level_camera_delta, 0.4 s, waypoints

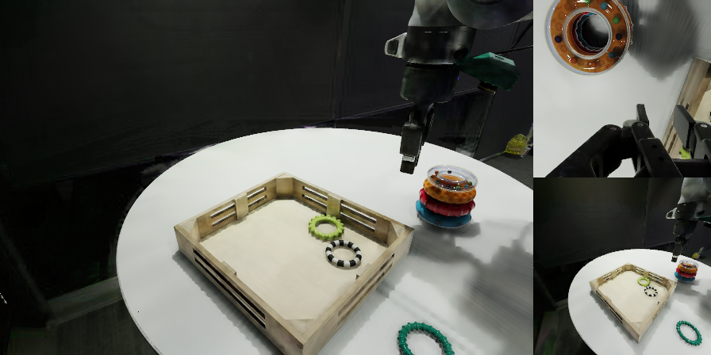R 244 242 470, -1 100 0, -55 -1 -83, 31. Camera 376, -2 49 87, 100 4 0

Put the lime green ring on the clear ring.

R350532464500507498501
